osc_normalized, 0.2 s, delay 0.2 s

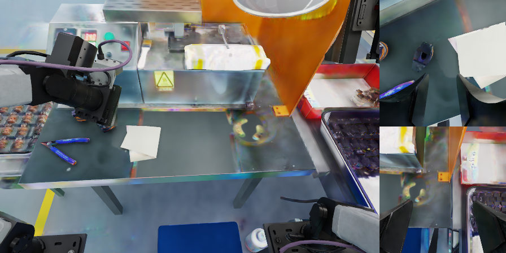R 275 -352 309, 84 1 -55, 2 -100 2, 87. L 308 180 83, 51 -22 -83, -40 -92 0, 40. Camera -78 -4 551, 60 -6 -80, -6 -100 3

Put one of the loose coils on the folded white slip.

[0.000, 0.000, 0.000, 0.000, 0.000, 0.000, -1.00, 0.020, 0.057, 0.003, -0.018, -0.015, -0.121, -0.01]
